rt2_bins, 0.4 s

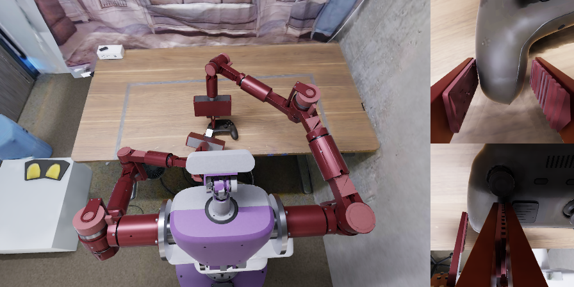R 491 7 66, -25 1 -97, -3 -100 0, 0. L 449 30 24, 66 -11 -74, -29 -95 -12, 40. Camera -112 17 1037, 46 -1 -89, -5 -100 -1

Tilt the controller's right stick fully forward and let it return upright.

0 122 111 138 128 128 128 255 128 128 128 128 128 128 255
